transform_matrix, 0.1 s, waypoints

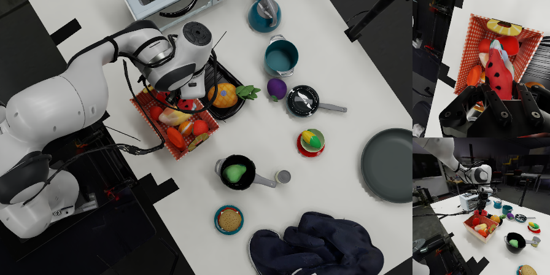R 506 11 179, -29 -8 -95, 88 36 -30, 39. Camera 440 -251 1375, 6 9 -99, 84 -55 0
matrix: -0.369 0.882 -0.291 0.506 0.929 0.363 -0.078 0.011 0.037 -0.299 -0.953 0.179; gripper: 0.039

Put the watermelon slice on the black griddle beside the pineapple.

matrix: -0.537 0.819 -0.203 0.573 0.843 0.533 -0.076 0.037 0.046 -0.212 -0.976 0.172; gripper: 0.000
